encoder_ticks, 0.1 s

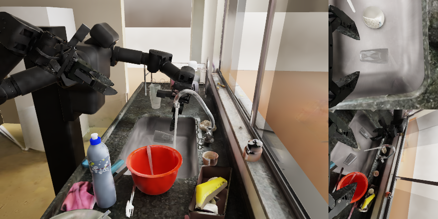R joints 65 -47 -120 -135 -84 73 43, 270 -437 429, 74 32 -59, 40 -92 1, 95. L joints 95 174 79 -53 3 -45 -82, 423 -31 86, -23 0 -97, 4 100 -1, 89. Camera 488 -1135 662, -9 92 -38, 100 9 0
2789,1511,682,517,1097,2873,2542,95,3125,4028,2944,1443,2086,1537,1119,89

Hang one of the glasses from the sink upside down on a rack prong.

2789,1511,682,517,1097,2873,2542,95,3152,4021,2929,1433,2046,1551,1162,89
